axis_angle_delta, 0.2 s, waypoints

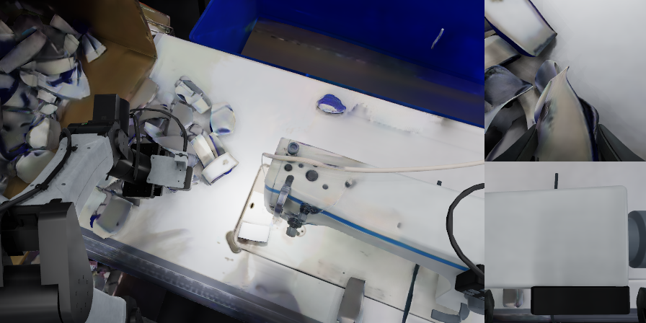R 273 -275 309, 47 0 -89, 1 -100 0, 98. L 289 282 58, 27 -32 -91, -95 -25 -19, 39. Camera 46 27 812, 40 15 -90, 36 -93 0

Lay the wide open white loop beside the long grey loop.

right position: 0.0 0.0 0.0; gripper: 9.8
left position: -0.1 0.3 1.5; rotation: 0.45 -0.84 -0.31 1.5; gripper: 3.5
